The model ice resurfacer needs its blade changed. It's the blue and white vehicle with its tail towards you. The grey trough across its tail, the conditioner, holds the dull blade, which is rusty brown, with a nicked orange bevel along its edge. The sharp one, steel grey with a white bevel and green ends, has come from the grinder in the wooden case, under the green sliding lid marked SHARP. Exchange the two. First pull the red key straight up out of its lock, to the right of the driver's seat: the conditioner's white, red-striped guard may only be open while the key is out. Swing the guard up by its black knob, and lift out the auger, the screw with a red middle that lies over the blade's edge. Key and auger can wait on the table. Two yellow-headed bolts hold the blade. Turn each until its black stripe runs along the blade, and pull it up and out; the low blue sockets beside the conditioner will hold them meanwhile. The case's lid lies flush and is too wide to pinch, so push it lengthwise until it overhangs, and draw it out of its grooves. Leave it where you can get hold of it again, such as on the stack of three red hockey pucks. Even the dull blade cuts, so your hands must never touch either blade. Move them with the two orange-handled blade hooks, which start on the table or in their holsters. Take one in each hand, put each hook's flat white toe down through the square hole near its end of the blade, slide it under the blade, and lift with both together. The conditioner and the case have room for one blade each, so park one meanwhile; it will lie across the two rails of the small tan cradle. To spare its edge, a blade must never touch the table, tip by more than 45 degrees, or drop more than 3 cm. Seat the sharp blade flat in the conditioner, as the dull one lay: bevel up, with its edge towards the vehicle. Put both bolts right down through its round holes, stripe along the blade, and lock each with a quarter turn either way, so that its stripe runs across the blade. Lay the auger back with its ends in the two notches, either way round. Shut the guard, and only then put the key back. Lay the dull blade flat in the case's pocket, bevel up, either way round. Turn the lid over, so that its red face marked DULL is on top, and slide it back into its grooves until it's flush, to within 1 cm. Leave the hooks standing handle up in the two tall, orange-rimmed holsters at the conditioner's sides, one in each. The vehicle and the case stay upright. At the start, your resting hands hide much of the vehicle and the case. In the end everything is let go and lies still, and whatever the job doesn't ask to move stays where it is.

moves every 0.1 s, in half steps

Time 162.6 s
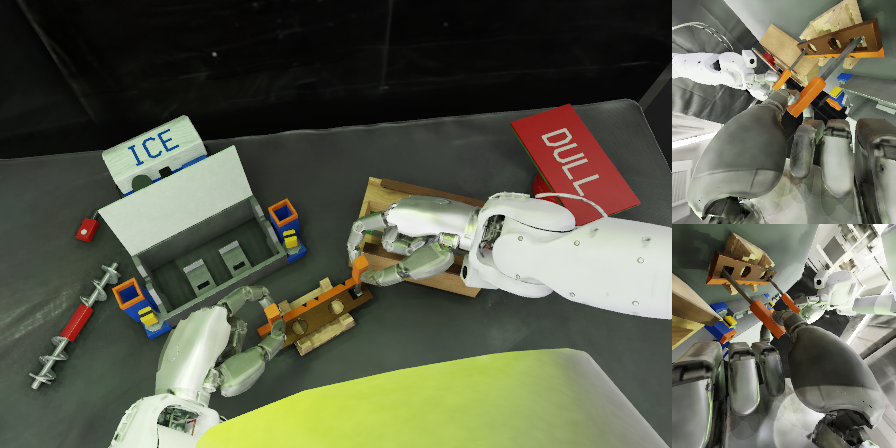C563 R507663314429559463546500411015e611599274 L481665298567557547443499582013e398607213

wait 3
R494502497 L494502497
R489502492 L487502496500502500490
R487500492 L487502496
R489500494 L489502496
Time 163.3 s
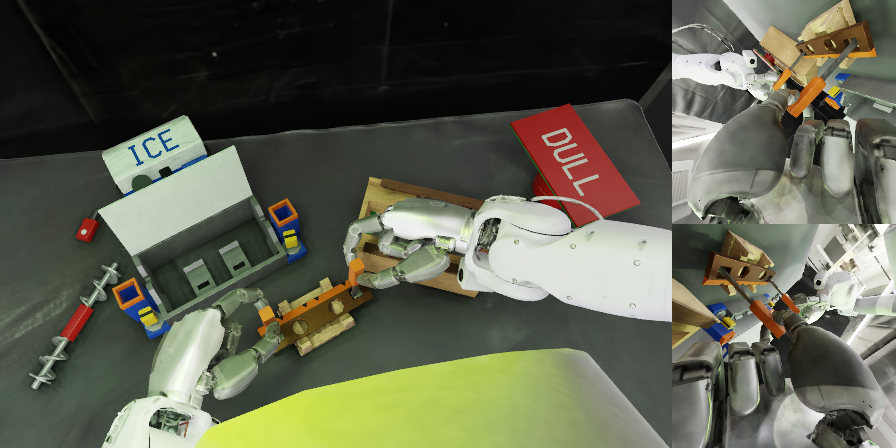C563 R506664313429560463546500411015e610599274 L479665297568557546444499583013e398607211

R495498495 L494500497
R498498498 L498498500
R500492500 L498494500
R498488500 L498488500e498502486
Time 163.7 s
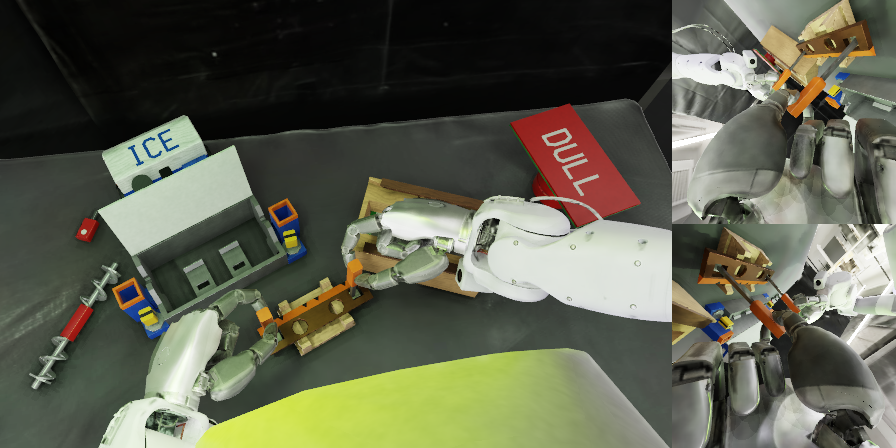C563 R505663313429560463546500411015e610599274 L478664297568557546444499583013e397606211

R498482500 L500482500e498500486
R500476500 L500480498
R502450500 L500452502
R502428500 L500430502
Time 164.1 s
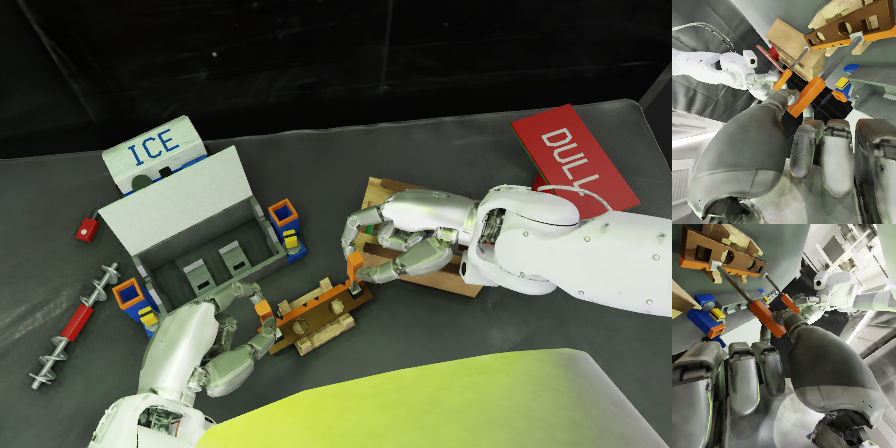C563 R505657313429560463546500411015e613596273 L479658297568557546444499583013e396604208

R513442506505512505490 L503444517501514496490
R525466510509524508490 L507466530502528490490
R528474513511526506490 L510470534504530489490
R528474513511526506490 L512470535502530488490
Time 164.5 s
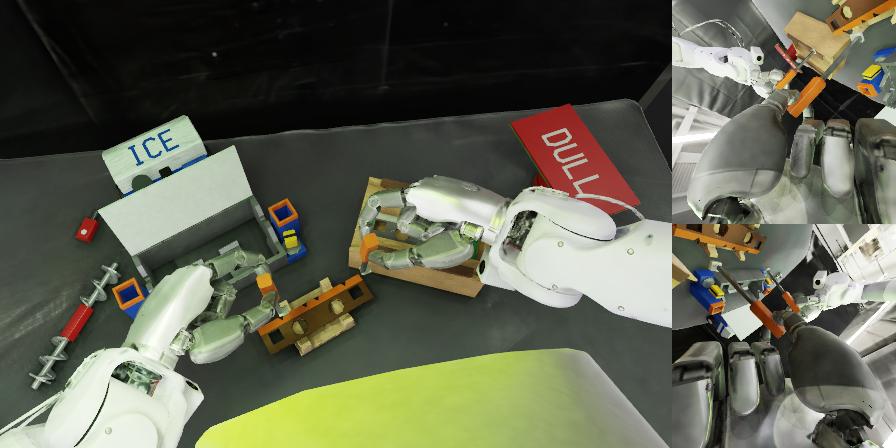C563 R510646315421558479531509405015e620593267 L481647303580551532462502592013e396601209

R529474511511526508490 L512468537502530488490
R529474511511526506490 L512468535504530487490
R515484507506516503490 L510478526502522490490
R504496501 L507486517501514494490
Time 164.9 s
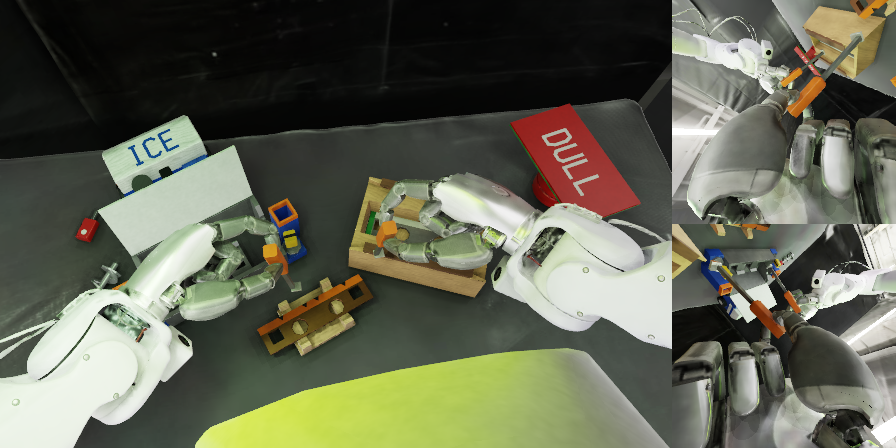C563 R514642317417556495517515403015e625592262 L483642309588544517480502598013e397603215

L504488513501510496490
L504490511501508496490
L505490509501508496490
L505490509501508496490
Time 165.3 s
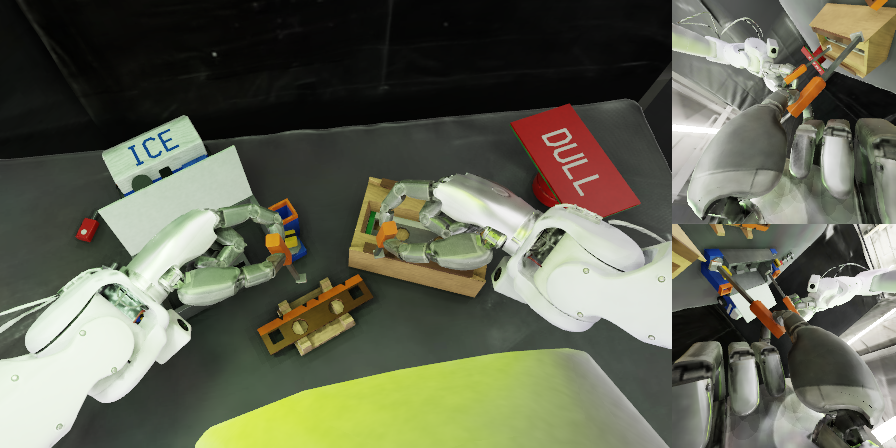C563 R514642317417556495517515403015e625592262 L484640311590542511487502599013e398604217

L503492509501506496490
L501494506500506498490
L501494506500506498490
L503494507500506498490
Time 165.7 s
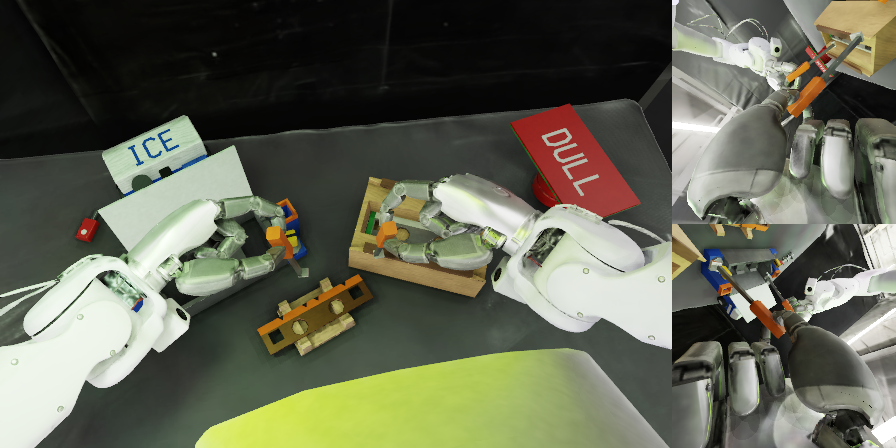C563 R514642317417556494517515403015e625592262 L484639312591540507491502600013e399605219

L503494505
L503494505500504498490
L501496506499504496490
L501496506500504498490
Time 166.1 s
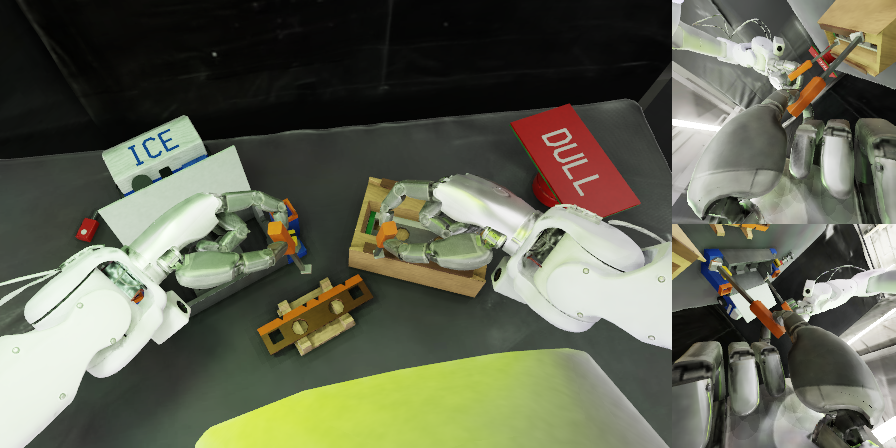C563 R514642317417556494517515403015e625592262 L485638313592539504494502600013e400605221

L501494504500504498490
L501494504500504498490
L501496504500504498490
L503494505500504498490
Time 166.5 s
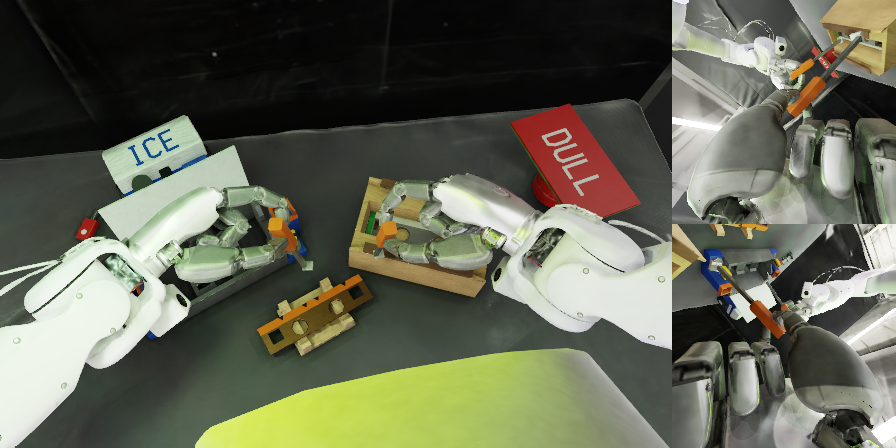C563 R514642317417556494517515403015e625592262 L485637314593538502497501600013e400605222

L503494507500504498490
L501494506500504498490
L501496504500504498490
hold
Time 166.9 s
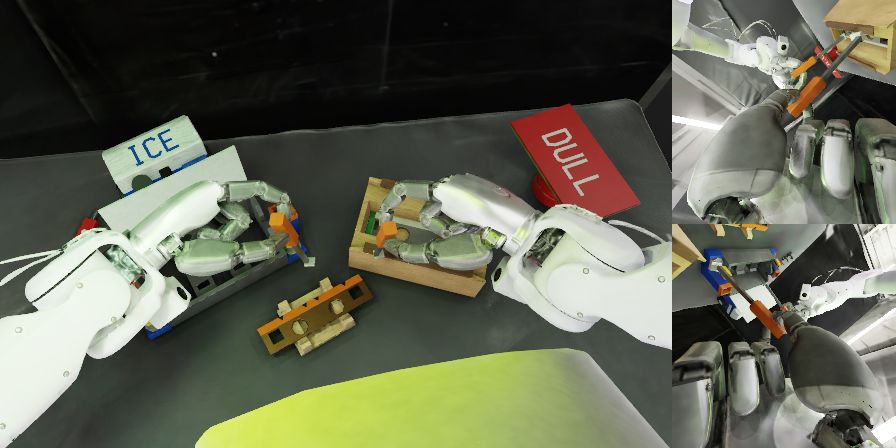C563 R514642317417556494517515403015e626592262 L486636315593537499500501600013e401606224

hold
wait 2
R558528538490526498490e515496482
R685580594474578498490e542490444
R722590590474590496490e546488435
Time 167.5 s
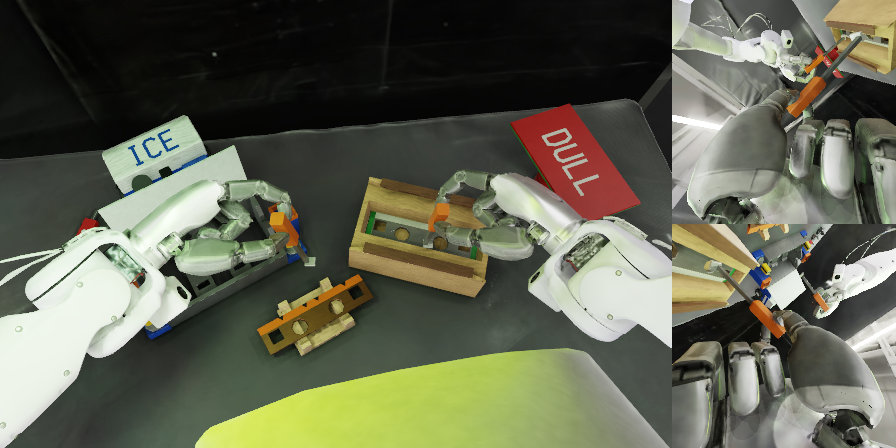C563 R538652329420557517481503402015e629591256 L486636315593536499500501600013e401606224

R616544536489544496490e522494467
R523506506498506500490
hold
hold
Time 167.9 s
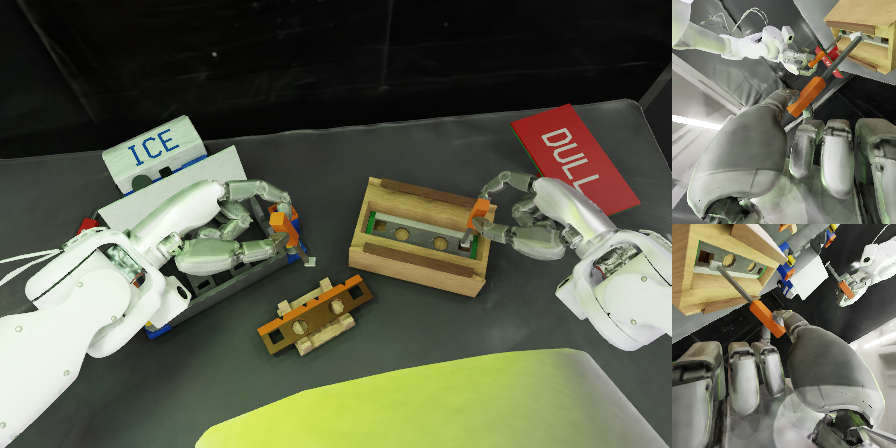C563 R547655331422558524471500404015e632590253 L486636315593536499500501600013e401606225

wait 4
L503502505e503502507
L513512518501504504490e512510522
L526526537503506509490e527522543
L542536550505508509490e541528560
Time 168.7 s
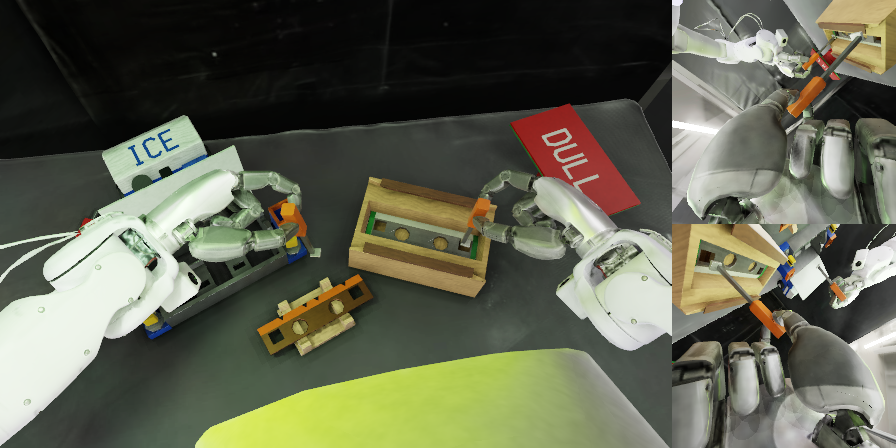C563 R547655331422558524471500404015e632590253 L489640321591540497503500600013e406609231

L555542556504512511490e555530570
L567544558504514513490e567530574
L576544555504512515490e575526573
L581542548502512514490e578522566
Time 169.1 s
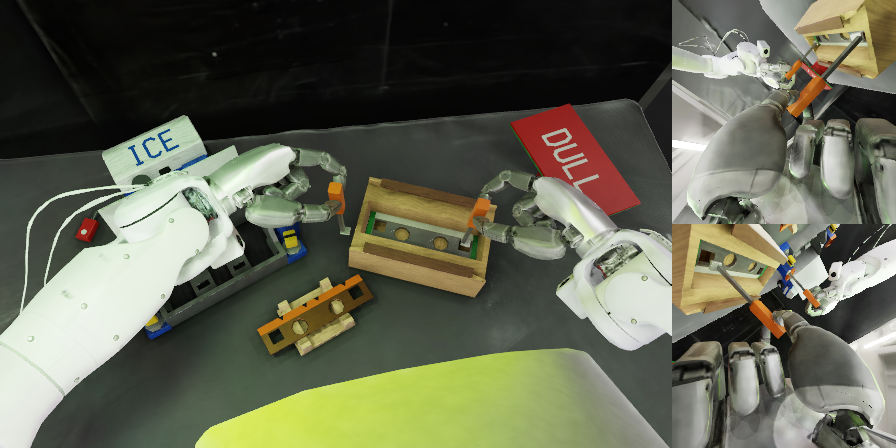C563 R547655331422558524471500404015e632590253 L501649332587549491511498599013e418614244

L579538540502512514490e579516558
L570530528502510512490e571510547
L554522517500508510490e555506534
L533514510499506506490e535502520
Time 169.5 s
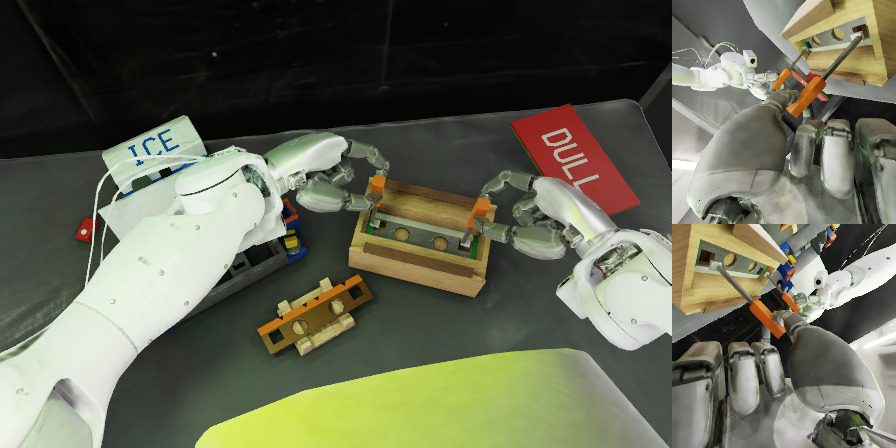C563 R547655331422558524471500404015e632590253 L515657339581557485518499598013e432617255

L513504504e515500509
hold
hold
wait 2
R500504502 L502502498
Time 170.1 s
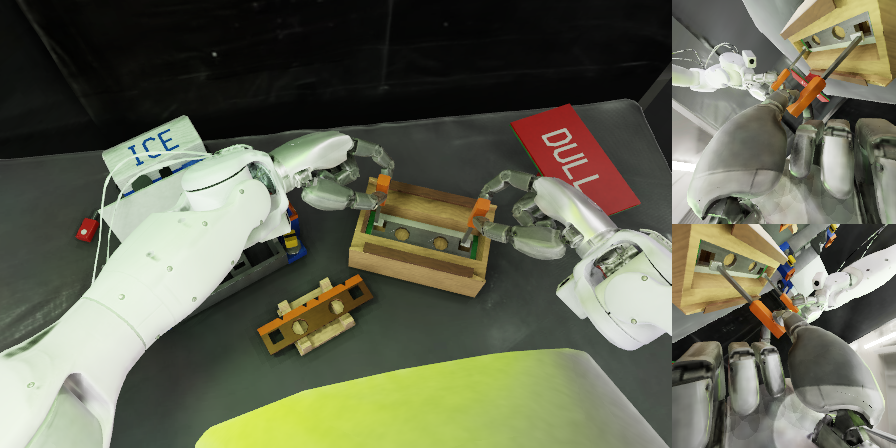C563 R547655331422558524471500404015e632590253 L516657340580558485519500598013e434617255

R500506502498502498490 L502504498500498498490
R498506502 L502506498501498496490
R498504500 L500506500
R498506500 L502504500
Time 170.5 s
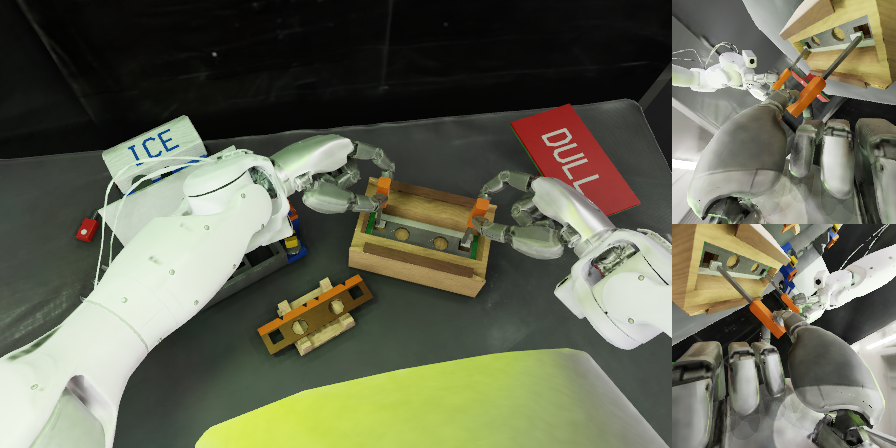C563 R547657332423559524470500405015e632590253 L517658339581557485519499598013e434618255

R500508500 L502506500
R500508500 L500508500
R500506500 L500506500
R498506498 L500506500
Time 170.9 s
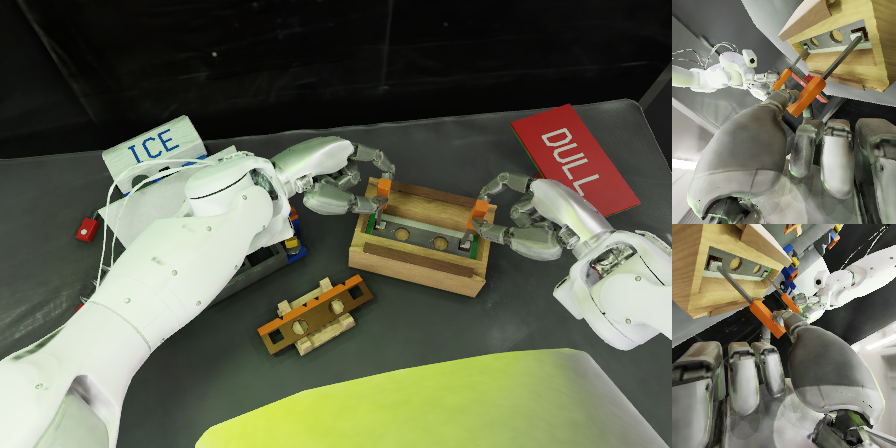C563 R547658332423559524470500405015e631591254 L517659339581556485518499598013e435618255

R498508500 L500508500
R500508500 L500508500
R500506500 L500506500
R500506500 L500506500
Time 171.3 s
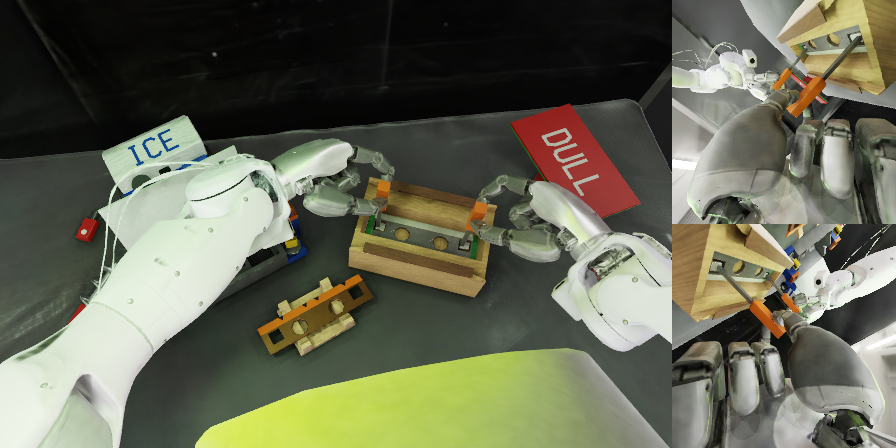C563 R547659332423559524470500405015e631591254 L517661339581556485518499598013e436619255

R498508498 L500506500
R498508498 L500508500
R500506500 L500508500
R500506500 L502506498
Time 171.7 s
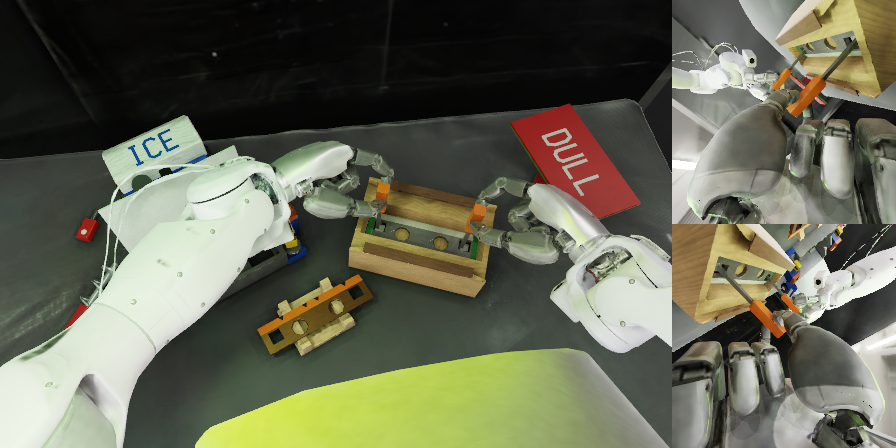C563 R547661332423559524470500405015e630592255 L517662339581556485518499598013e436619255

R500508500 L500506500
R500504500 L500504500
hold
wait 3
R505500497 L506500499
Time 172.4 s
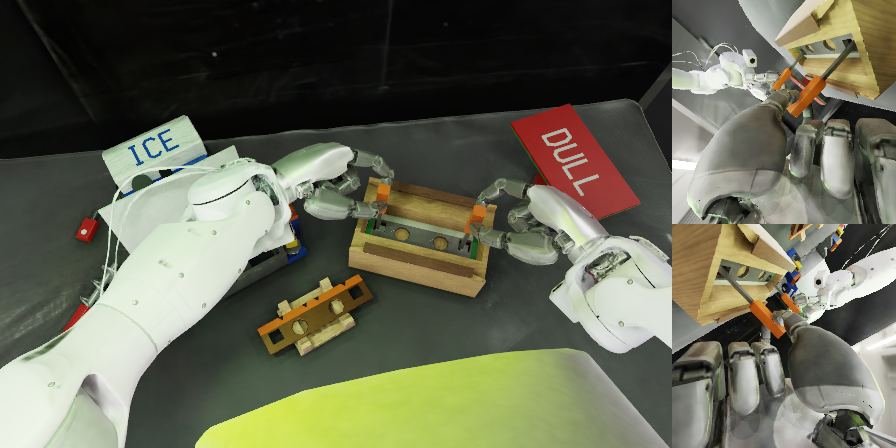C563 R548661332423559524470500405015e630592255 L517663339581556485518499598013e437619255

R511500496 L511500498
R511500496 L513500496
R509500495 L511500496
R505500497 L506500499
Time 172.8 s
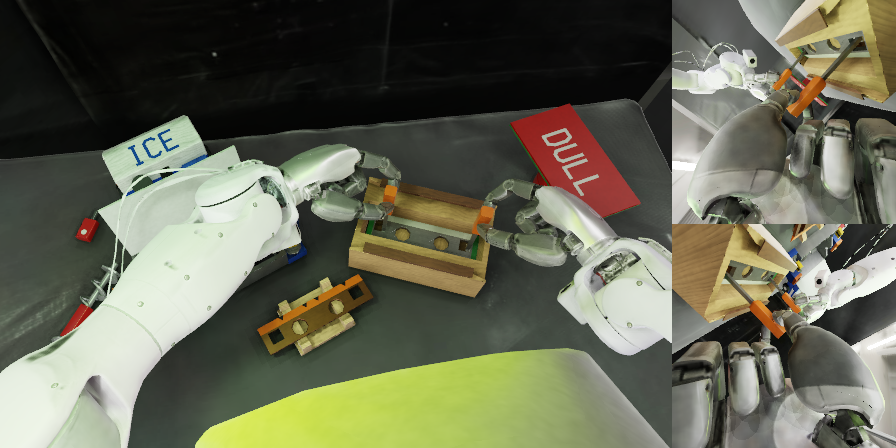C563 R550661332423559525470500405015e631591254 L519663339581556485518499598013e437620255

R500498498 L502498500
R498496498 L500494500
R498494498 L500492500
R498488500 L500486500
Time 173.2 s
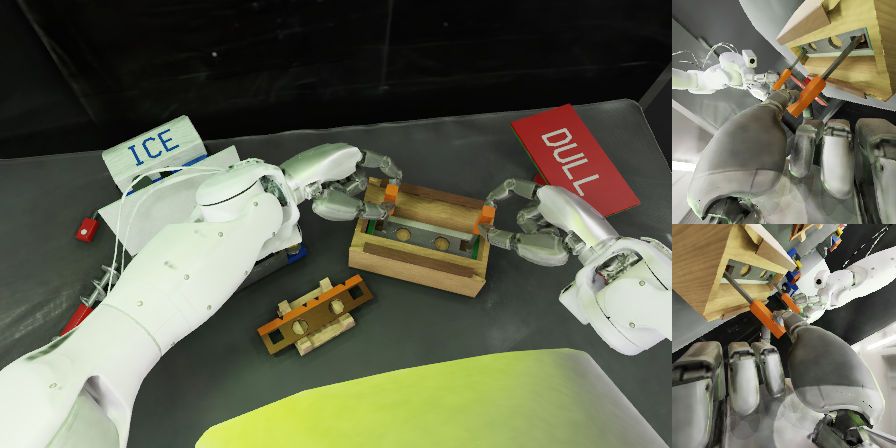C563 R550661331423559524470500405015e632591253 L520662339581557485518499598013e437620255

R498482500 L498482500
R492460501497500493490 L493468503499500492490
R486442502496500487490 L487458504496500485490
R485430504496500485490 L485450504496500485490
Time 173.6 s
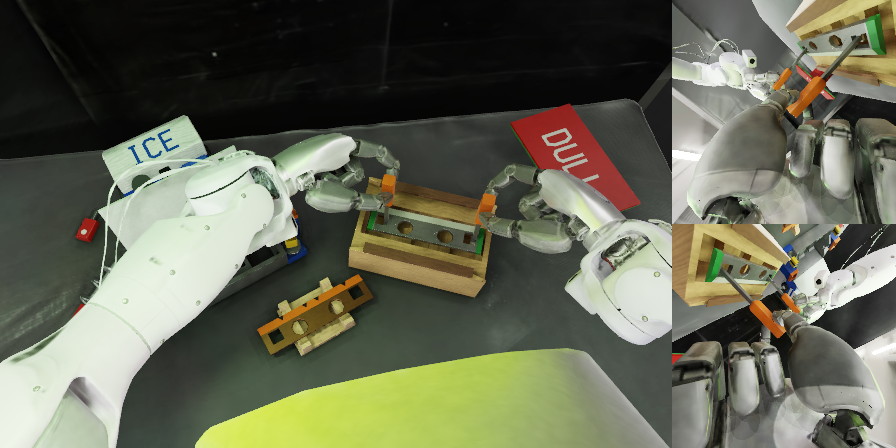C563 R548653332427564523470499405015e633588251 L518656339584552485518499598013e435619255

R485428504496500485490 L487446504496500485490
R491458503499500492490 L491468503498500489490
R496488501 L498490502
hold
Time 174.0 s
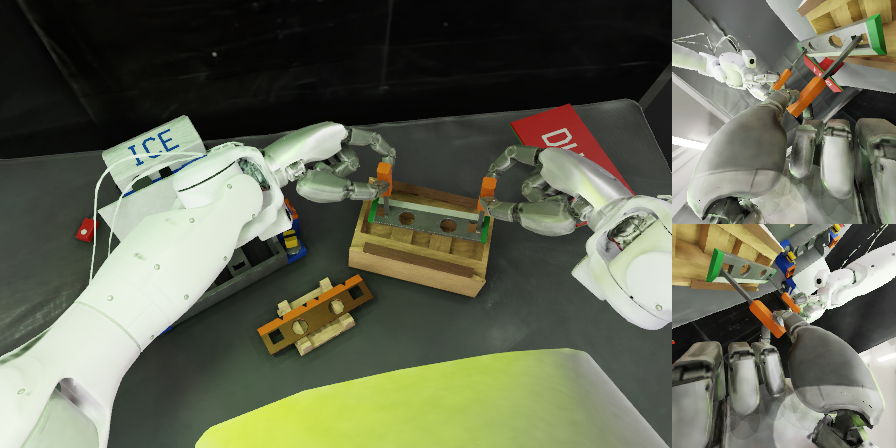C563 R547644332431569522469500405015e634585249 L517649339587546484518500598013e433618254

hold
hold
R488500500500496500490 L489498496500498500490
R478498498500492500490 L477498492500494500490
R478498500500492500490 L471500493500492500490
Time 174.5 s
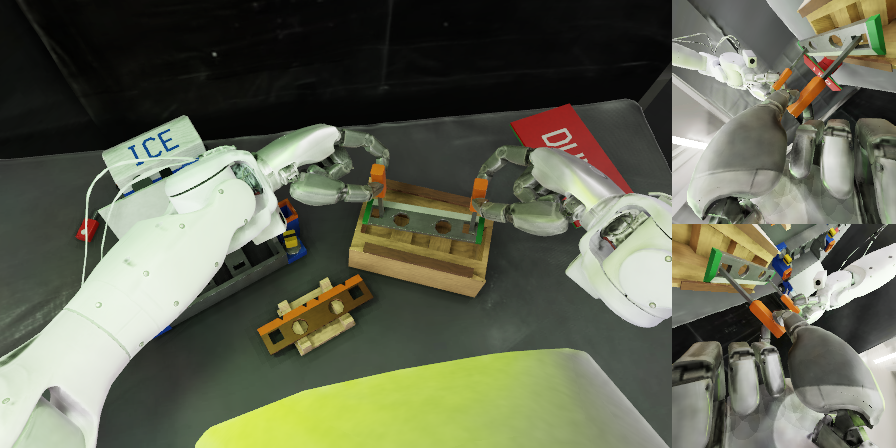C563 R543644332430569520473500404015e633585251 L514649338588546486516500599013e430618252

R477500502500494500490 L471500491500492500490
R477500502500494500490 L471500491500492500490
R477498502500494500490 L473500493500494500490
R475498502500494502490 L473500493500494500490
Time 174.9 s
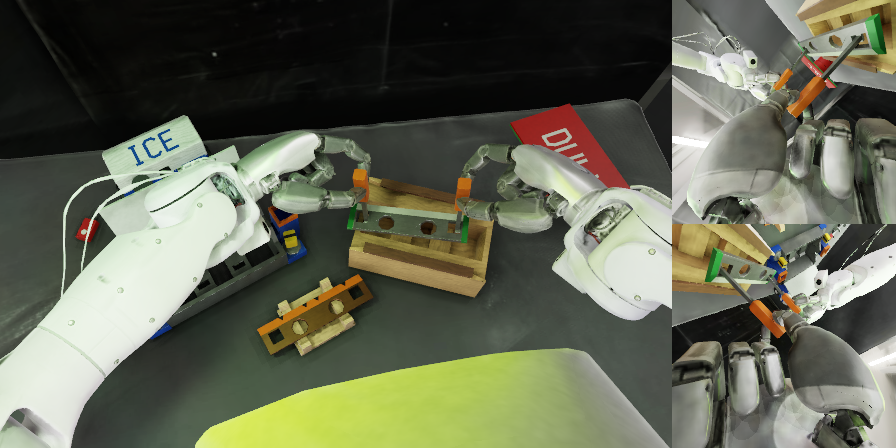C563 R539644332430569517477500403015e632585254 L509649337588546490512499599013e425618248

R486500502 L483500495
R486500500500496500490 L483500495500494500490
R480498501500492500490 L477500492500492500490
R475498502500492500490 L471502491500492500490
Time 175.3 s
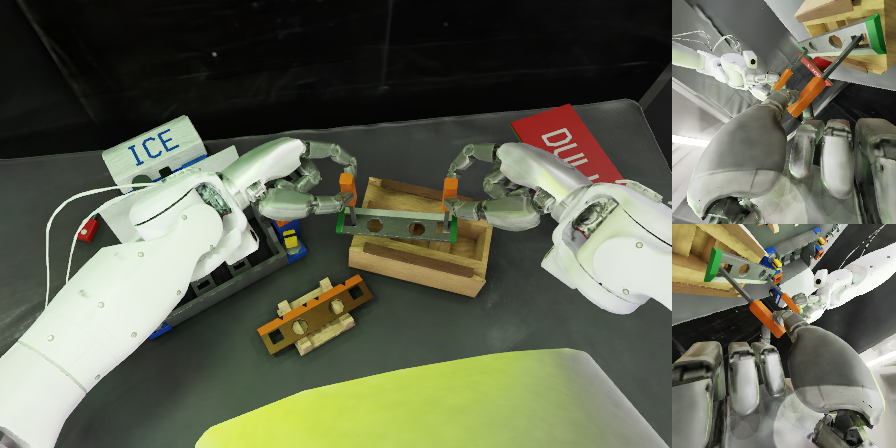C563 R534643332428569513482500402015e630586257 L504648335589546494507499600013e420618244

R475500502500492500490 L471500491500492500490
R476500500500492500490 L471498493500492500490
R476498500500492500490 L473500493500492500490
R475498502500492500490 L473500491500492500490
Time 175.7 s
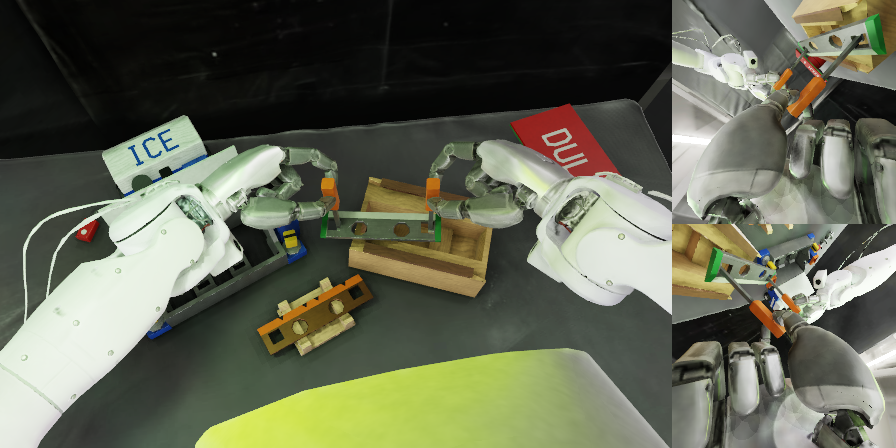C563 R529643332428569508488499401015e627586261 L498648333589546500501499600013e416618240

R473498502500494500490 L473500491498492500490
R474500500500494500490 L471500491500490500490
R473500502500492500490 L471500491500490500490
R473500502500492500490 L471502491500492500490
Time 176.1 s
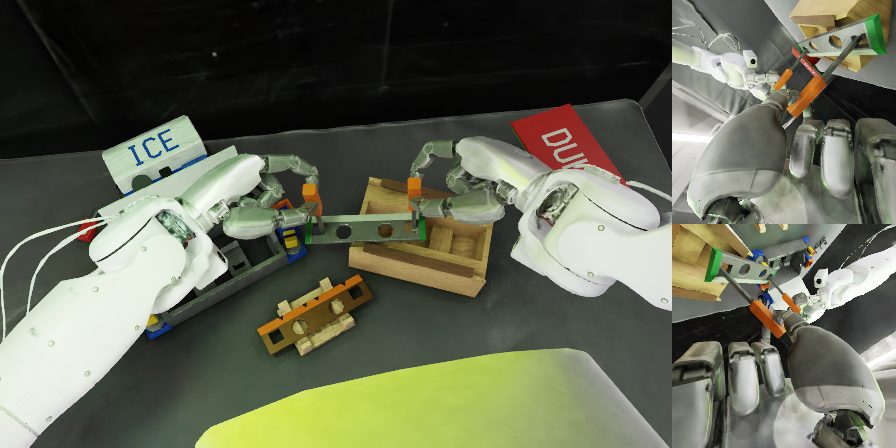C563 R523643332428569504493500400015e624586264 L492648331589546505494500600013e412617235

R474500500500492500490 L473500491500492500490
R474500500500492500490 L473500491500492500490
R475500502500492500490 L475500492500492500490
R475500502500492500490 L473502491500492500490
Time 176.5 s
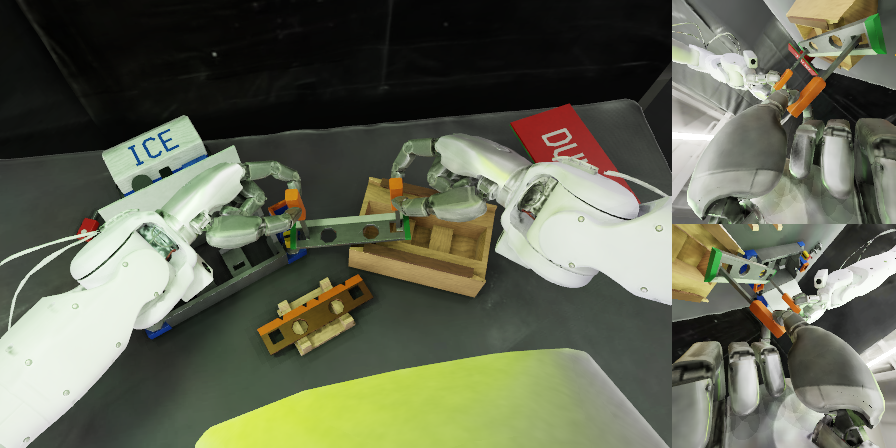C563 R517643332428569500500500400015e621586268 L487648329588546510489500599013e408616231

R474500500500492500490 L473500491500492500490
R474500500500492500490 L473500491500492500490
R473500502500492500490 L473500491500492500490
R473500502500492500490 L471502491500492500490
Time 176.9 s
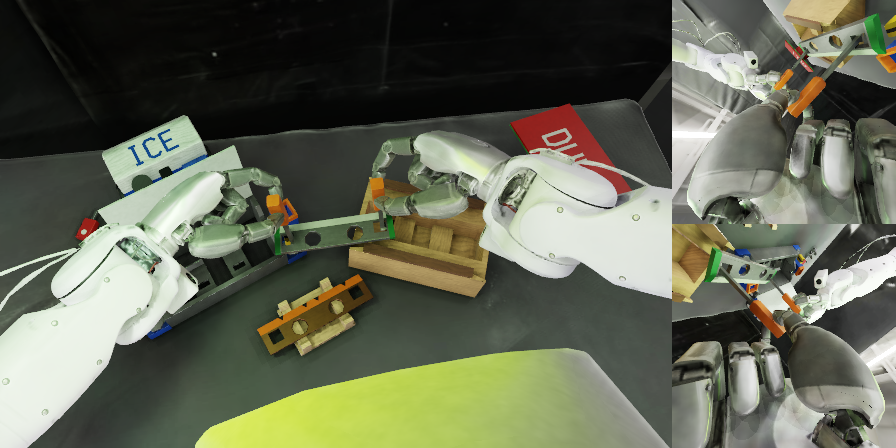C563 R512643332428569496506500400015e617586271 L481648327588546515483500599013e406614226

R474500500500492502490 L471502491500492500490
R476500500500494502490 L475500492500492500490
R476500500500494500490 L477500492500492500490
R473500502500492500490 L475500490500492500490
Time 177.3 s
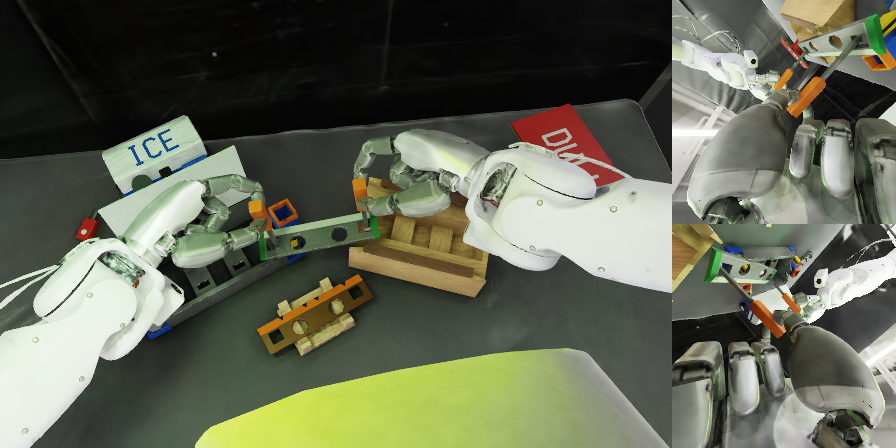C563 R506643332428569492511500401015e613587274 L476648325587546520477499597013e403613222

R471500501500492500490 L473500489500492500490
R472500499500492500490 L471500491500492500490
R472500499500492500490 L473500491500492500490
R471500501500492500490 L473502491500492500490
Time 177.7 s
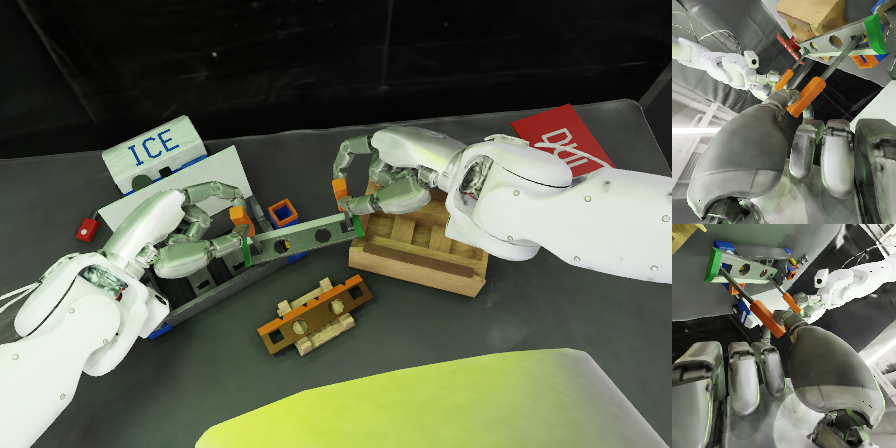C563 R501643332429569488516500401015e609587277 L471648324586546525473499596013e401611218

R476500500500492500490 L475502492500492500490
R476500500500494500490 L477500492500492500490
R473500502500494500490 L475500492500492500490
R472500499500492500490 L473500491500492500490
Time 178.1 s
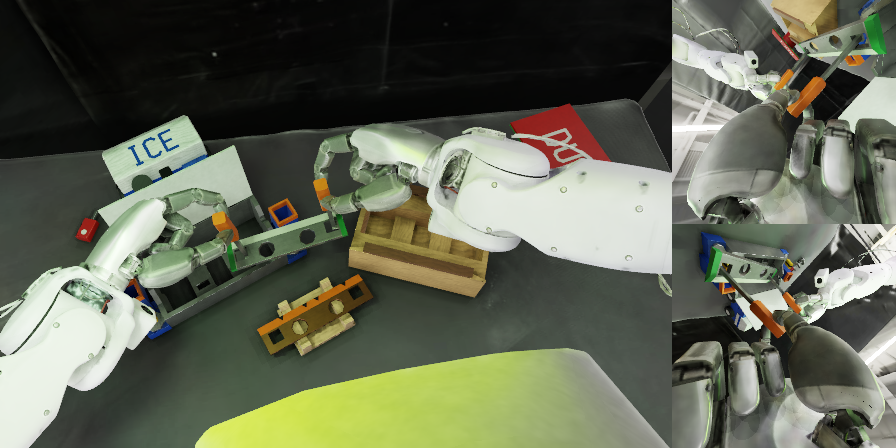C563 R494643332430569484522500403015e604588280 L465648322584545530466500594013e399609214

R474500500500492500490 L473500491500492500490
R474500500500492502490 L475500492500492500490
R471500501500492502490 L475500492500492500490
R474500500500492500490 L475500492500492500490
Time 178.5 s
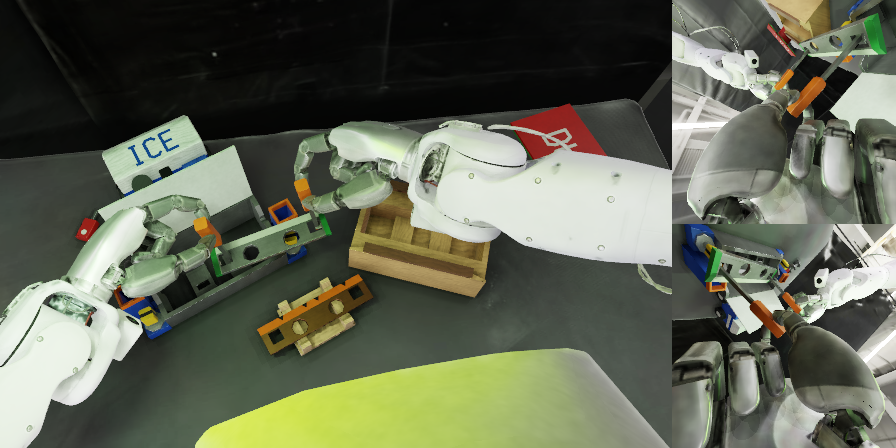C563 R489643332430569480528500404015e600589282 L461648320582545534461500592013e398607211

R474500500500492500490 L475500492500492500490
R473500502500492500490 L475500492500492502490
R472500499500492500490 L475500490500492502490
R472500499500494500490 L475502492500492500490
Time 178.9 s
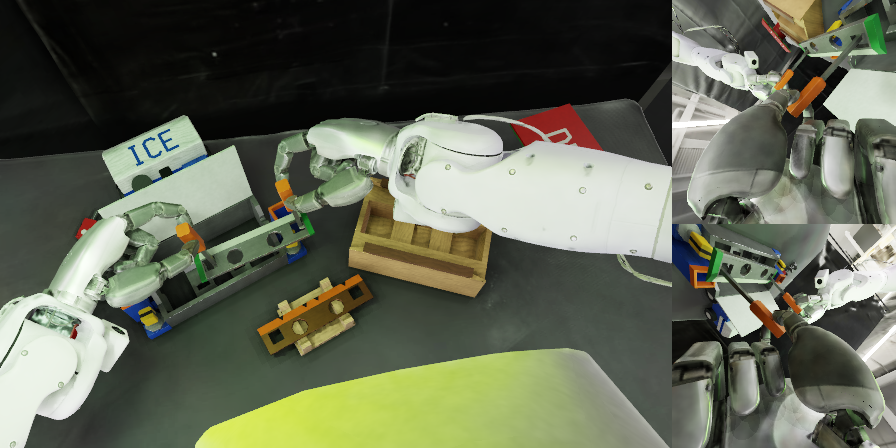C563 R483644331432569475534500406015e594589285 L455648318579546540455500590013e396604207

R472500499500494500490 L475502492500492500490
R472498499500492500490 L475500490500492500490
R474498500498492500490 L475500492500492500490
R486500500 L487500496
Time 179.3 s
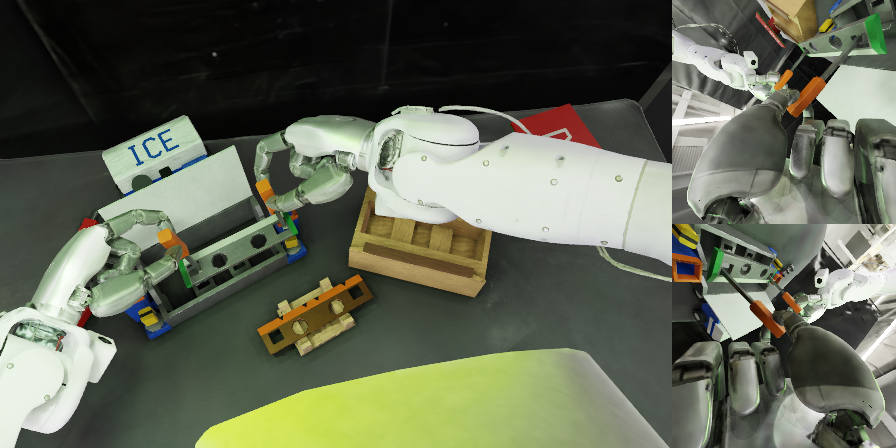C563 R478643331433569472538499408015e589590286 L450648316577546544451500587013e395601205

R486502500500496502490 L489502496500496500490
R482504501500494502490 L485502493500494500490
R480504499 L483504493
R488502500500498500490 L489504496500496500490
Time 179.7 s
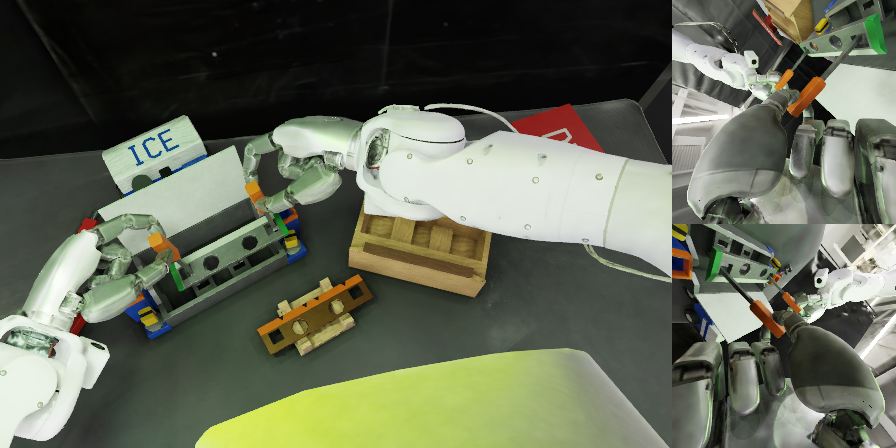C563 R474644331434569469541499409015e585591287 L447649315576546546448500585013e395600203

R490504500500496500490 L490506496
R489508502 L490508496500496500490
R488508500 L490508496
R490508500500498500490 L490508496
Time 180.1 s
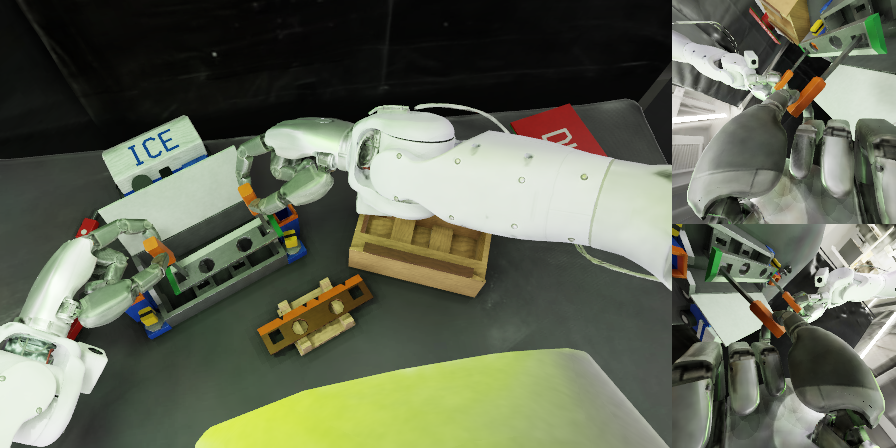C563 R472645331435569468543499410015e583592287 L445650315575546548446500584013e395600202

R492506501500496500490 L490506498500498500490
R492506501 L492506497
R492506501 L492506497500496500490
R494506499500498500490 L494504499
